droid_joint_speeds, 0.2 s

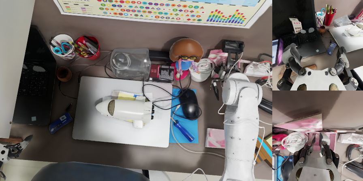R joints -61 -62 84 -85 -63 4 61, 574 -368 57, 67 -1 -74, -1 -100 0, 13. L joints 146 -83 -123 -131 66 -33 4, 255 351 150, 94 -23 -26, -25 -97 -2, 120. Camera 203 -59 1029, 23 2 -97, 9 -100 0

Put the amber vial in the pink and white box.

[-0.01, 0.00, 0.00, -0.02, 0.00, 0.01, 0.01, 0.95, 0.00, 0.00, 0.00, 0.00, 0.00, 0.00, 0.00, 0.00]
